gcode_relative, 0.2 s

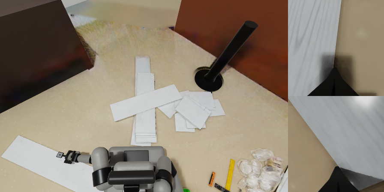R -409 -216 14, -2 50 -87, 41 -79 -46, 0. L 140 641 13, 18 66 -73, 97 -24 2, 0. Camera 34 -36 1331, 49 -3 -87, -2 -100 2

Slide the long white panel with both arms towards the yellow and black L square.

T1 G91 G1 X9.0 Y-8.1 Z0.6 A-0.1 B-0.7 C-2.3 S0.0
T2 G91 G1 X-10.7 Y3.2 Z-0.6 A-0.4 B-0.1 C1.2 S0.0
